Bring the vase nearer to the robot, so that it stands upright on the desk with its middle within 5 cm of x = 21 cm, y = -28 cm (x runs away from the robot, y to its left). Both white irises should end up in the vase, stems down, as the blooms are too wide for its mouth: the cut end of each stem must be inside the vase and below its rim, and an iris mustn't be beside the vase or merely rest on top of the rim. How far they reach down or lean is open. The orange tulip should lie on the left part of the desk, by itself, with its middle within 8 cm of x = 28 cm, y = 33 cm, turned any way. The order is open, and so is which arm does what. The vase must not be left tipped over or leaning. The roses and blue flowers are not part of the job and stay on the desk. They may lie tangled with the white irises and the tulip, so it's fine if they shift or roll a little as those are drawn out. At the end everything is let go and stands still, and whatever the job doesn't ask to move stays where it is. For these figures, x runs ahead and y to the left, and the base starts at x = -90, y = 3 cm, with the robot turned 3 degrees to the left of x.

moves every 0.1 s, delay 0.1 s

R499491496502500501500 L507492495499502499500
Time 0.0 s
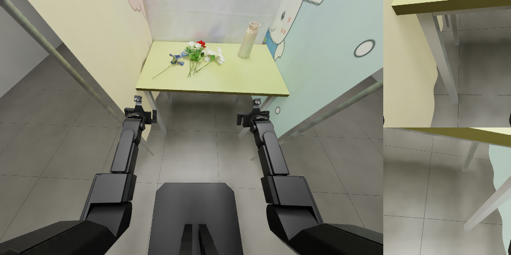C561 R578634342512557582599484497099e580607225 L437631347492553584599515500099e430607229

R499483491503500502500 L515484490499503499500
R497466483507499503500 L527468483500506498500
R497459475508499504500 L537463475498508497500
R501453471509500503500 L542455473499509496500
R501447473511500503500 L544452474500509495500
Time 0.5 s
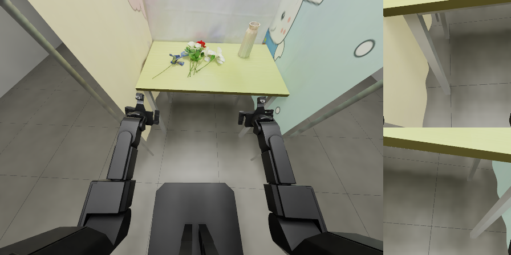C561 R574619336507549587599489498099e580608218 L447619338500559581599513491099e431608225

R500446473511499503500 L544451475501509496500
R501447473510499503500 L544453473500509496500
R501448473510500503500 L544454472500509495500
R501447473510500503500 L544453472500509495500
R499451473509499503500 L543454472499509495500
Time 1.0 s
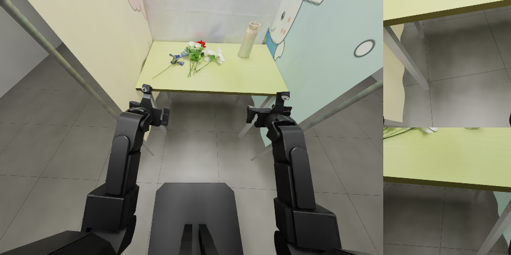C561 R572597325502536593600495499099e580607208 L464601326512563577597508478099e435609223

R500453475509500503500 L543452474500509495500
R502469482506500502500 L533461482502507496500
R504484489503500500500 L522469491504505497500
R505497494501501500500 L513482493501503498500
R505498495 L512486495500503498500e498499511
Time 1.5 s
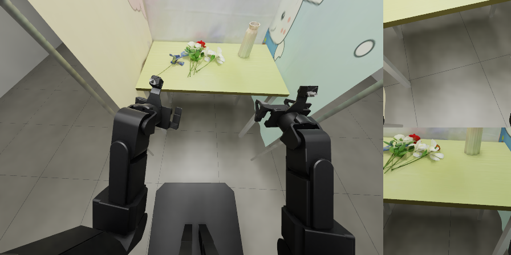C561 R570581318500526596600499501099e580606204 L478588315523565573595503468099e441610227

R504499495 L511486497501502498500e496498512
R503498495 L509488497502503499500
R504499495 L506491496
R504499495 L506491496
R504499495 L507490497501502499500
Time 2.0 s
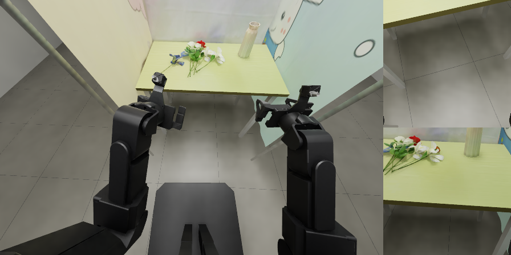C561 R570580317500525597600499501099e580606204 L482584312526565571594501465099e441610230

R504499495 L507490498e496498511
R504500496 L505491499e496498510
R504501496 L503494499
R504502496 L501496500
R504502496 L501496500
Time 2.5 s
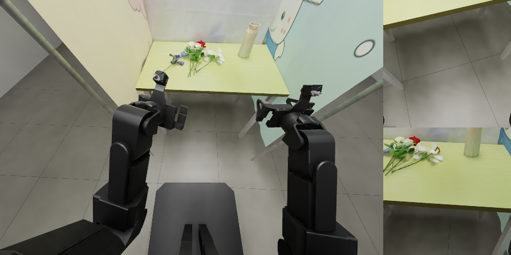C561 R570579317500525597600499501099e580606204 L483582312527565571593500464099e440609231

R504502497 L501496500
R502501498 L501497500
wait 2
B505499499
B510498499
B515496500
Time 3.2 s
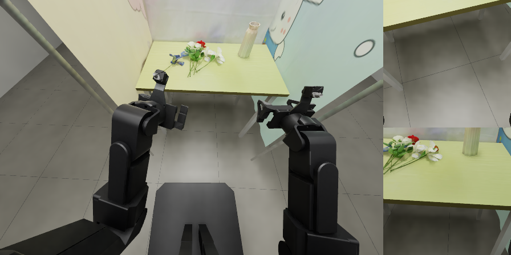C561 R571580316500526597600499500099e580606204 L483582312527564572593500464099e441609233

B518495500
B519494500
B520494500
B519494500
B520494500
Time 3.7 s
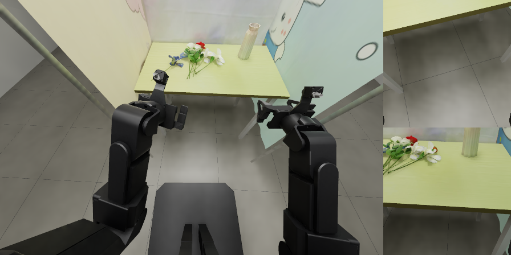C560 R569578329499526597600499501099e580605215 L482580323526564572594500465099e440608243

B519494500
B519493500
B519493500
B520493500
B520494500
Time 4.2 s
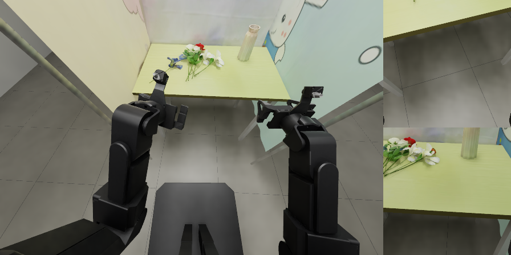C561 R570579323498526597600499502099e582606210 L483581316526564572594500466099e442609236

B520494500
B520494500
B519494500
B519494500
B519494500
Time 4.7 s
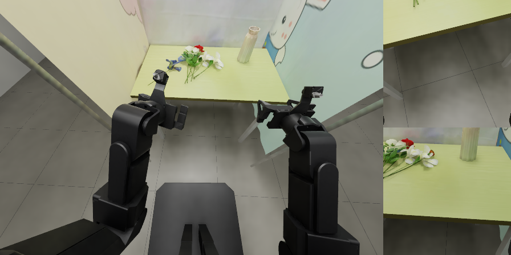C560 R566575323499526597600499501099e577601210 L479577317526564572594500465099e437604237

B519494500
B519493500
B520493500
B520493500
B520494500
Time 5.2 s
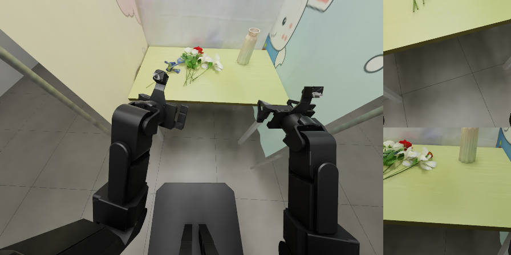C560 R569577324500526597600499500099e579603210 L482579319527564572593500464099e439606239

B520494500
B519494500
B519494500
B519494500
B519494500
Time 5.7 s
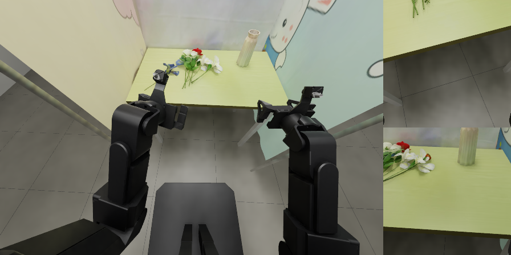C560 R571579323499526597600499501099e582605210 L483581317526564572594500465099e442609237

B519494499
B519493499
B519493500
B520493500
B520494500
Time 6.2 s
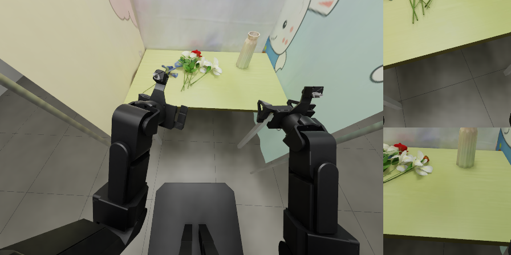C560 R567579326500526597600499501099e577606212 L479581321527564572594500465099e437609240

B520494500
B520494500
B519494500
B519494500
B519494500
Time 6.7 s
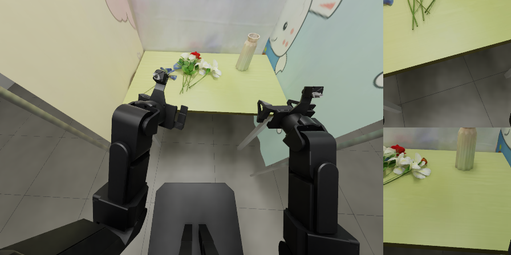C561 R570580322500526597600499501099e581606208 L483582317527564572594500465099e441610236

B519494500
B519493500
B519493500
B520493500
B520494500
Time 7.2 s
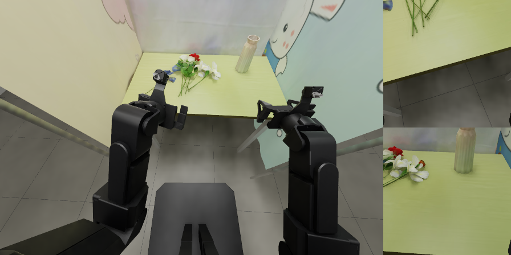C560 R570578322499526597600499501099e581604209 L483580317527564572594500465099e441607237

B520494500
B520494500
B519494500
B519494500
B519494500
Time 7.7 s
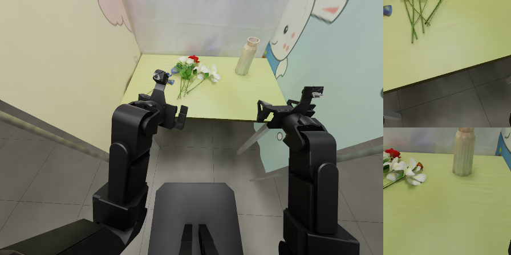C560 R571579323499526597600499501099e582605209 L483581317526564572594500466099e442608236

B519493500
B519493500
B520493500
B520494500
B520494500
